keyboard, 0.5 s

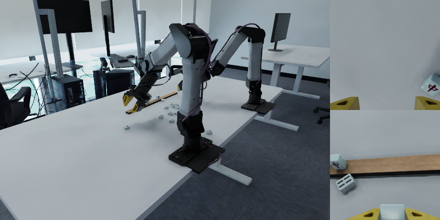R 89 402 1275, -74 52 42, 57 16 81, 16. L -157 392 956, -57 82 1, 73 52 -44, 39. Camera 476, 0 39 92, 100 0 0

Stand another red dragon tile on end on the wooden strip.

R> a15 f25 w10 i6 e1 l2 x7 L> a10 f16 s25 k11 e7 l7
